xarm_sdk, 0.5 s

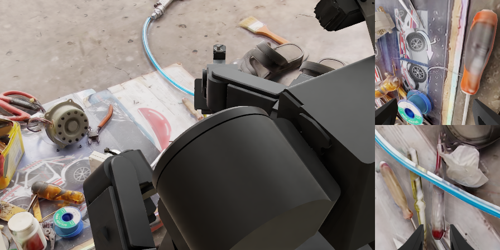R 593 -153 49, 45 -25 -86, -50 -87 -1, 25. L 424 160 68, 44 4 -90, -89 -10 -44, 73. Camera -296 421 945, 65 -37 -67, -49 -87 0
right.set_servo_cartesian([593.1, -153.2, 49.1, -179.2, -30.7, -30.4])
right.set_gripper_position(211)
left.set_servo_cartesian([423.8, 160.2, 68.1, -153.9, -0.4, -83.9])
left.set_gripper_position(620)

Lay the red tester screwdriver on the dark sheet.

right.set_servo_cartesian([592.6, -156.4, 24.3, -179.8, -28.1, -31.1])
right.set_gripper_position(203)
left.set_servo_cartesian([423.9, 160.2, 68.2, -153.9, -0.4, -84.0])
left.set_gripper_position(628)
